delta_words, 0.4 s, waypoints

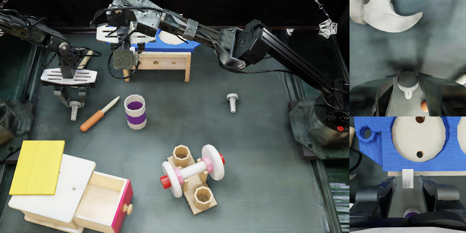R -111 709 687, 0 97 23, 100 0 0, 35. L -283 840 595, -1 99 -13, 100 0 -3, 32. Camera 857, 2 84 55, 100 -2 0

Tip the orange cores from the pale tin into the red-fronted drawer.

R right 5 up 20 near 30 tipnear 4 cw 3 tipleft 3 open 1 L up 30 tipaway 4 cw 4 tipright 3 close 14
